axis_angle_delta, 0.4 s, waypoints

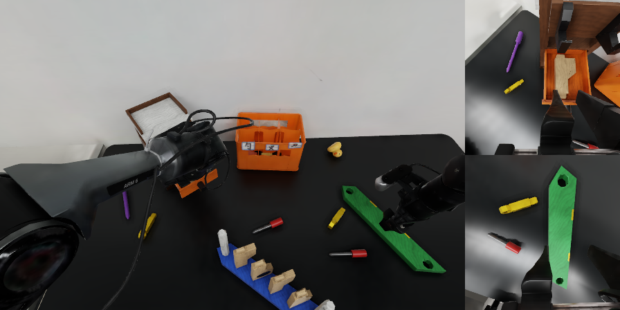R 299 -336 59, 15 8 -99, 47 -88 0, 67. L 385 158 153, 41 29 -87, 57 -82 0, 34. Camera 27 36 628, 65 3 -76, -1 -100 -4

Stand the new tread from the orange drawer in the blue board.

right position: 0.0 0.0 0.0; gripper: 6.8
left position: 0.4 0.0 -0.4; rotation: -0.09 -0.10 0.99 0.5; gripper: 4.6
